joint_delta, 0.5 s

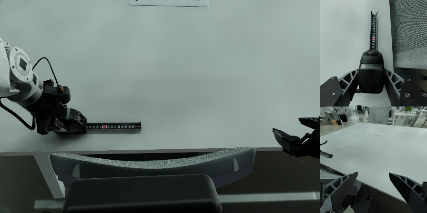R joints -109 -69 137 -114 -7 39 74, 352 -396 143, 73 33 -60, 39 -92 -2, 80. L joints 156 73 -95 -84 -83 -16 -31, 433 178 43, 0 -38 -93, -100 0 0, 42. Camera -7 12 856, 51 -10 -85, -6 -99 8

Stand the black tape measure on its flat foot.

L500504506498519487502458
